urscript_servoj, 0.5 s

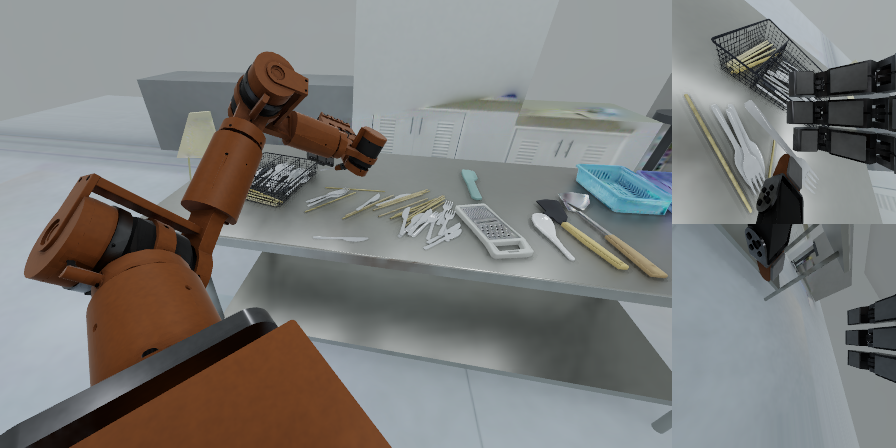R joints 109 -81 -140 -45 -98 95 148, 501 -437 -225, 58 13 -80, -15 99 5, 114, tips -129 -30 147, -227 -163 111, -204 -195 108, -176 -221 95. L joints -39 59 -113 74 -39 -80 88, 632 819 93, -26 9 -96, -36 92 18, 13, tips -133 70 119, -117 89 114, -87 108 113, -63 131 104. Torso joints 385. Base. Head 53 35. Camera 57 44 513, 50 65 -57, 80 -60 0
servoj([1.8999, -1.4054, -2.4499, -0.7930, -1.7160, 1.6506, 2.5805]) # right
rq_move(0) # right
set_thumb([-0.129, -0.030, 0.147]) # right
set_index([-0.227, -0.163, 0.111]) # right
set_middle([-0.204, -0.195, 0.108]) # right
set_ring([-0.176, -0.221, 0.095]) # right
servoj([-0.6752, 1.0375, -1.9697, 1.2961, -0.6868, -1.3889, 1.5293]) # left
rq_move(227) # left
set_thumb([-0.133, 0.070, 0.119]) # left
set_index([-0.117, 0.089, 0.114]) # left
set_middle([-0.087, 0.108, 0.113]) # left
set_ring([-0.063, 0.131, 0.104]) # left
set_torso([0.385])
set_base([0.000, 0.000, 0.0000])
set_head([0.9236, 0.6043])

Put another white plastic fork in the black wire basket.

set_index([-0.227, -0.162, 0.111]) # right
set_middle([-0.203, -0.194, 0.109]) # right
servoj([-0.6899, 0.8429, -1.8617, 1.0478, -0.6583, -1.1862, 1.7870]) # left
rq_move(228) # left
set_ring([-0.063, 0.132, 0.104]) # left
set_base([0.000, 0.000, 0.0057])
set_head([0.9217, 0.6055])
